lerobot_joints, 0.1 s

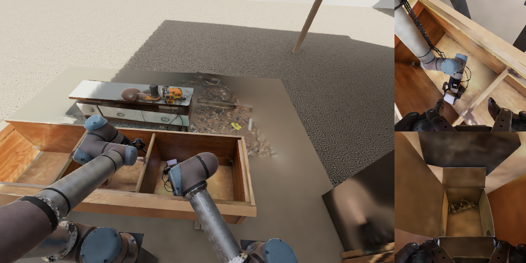R joints 124 -12 76 -45 105 -175, 627 195 127, 90 30 -30, -32 95 0, 77. L joints 84 -98 130 -130 -110 -48, 409 310 542, 10 -35 -93, -65 69 -33, 78. Camera -75 -1 1329, 66 1 -75, 5 -100 3
{"right_j1.pos": 124.4, "right_j2.pos": -11.8, "right_j3.pos": 75.6, "right_j4.pos": -45.0, "right_j5.pos": 104.7, "right_j6.pos": -174.5, "right_grip.pos": 88, "left_j1.pos": 84.0, "left_j2.pos": -97.7, "left_j3.pos": 130.3, "left_j4.pos": -130.3, "left_j5.pos": -109.8, "left_j6.pos": -48.4, "left_grip.pos": 89}

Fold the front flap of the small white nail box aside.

{"right_j1.pos": 124.8, "right_j2.pos": -11.6, "right_j3.pos": 78.4, "right_j4.pos": -52.7, "right_j5.pos": 105.4, "right_j6.pos": -175.7, "right_grip.pos": 87, "left_j1.pos": 84.0, "left_j2.pos": -97.7, "left_j3.pos": 130.3, "left_j4.pos": -130.3, "left_j5.pos": -109.8, "left_j6.pos": -48.4, "left_grip.pos": 88}
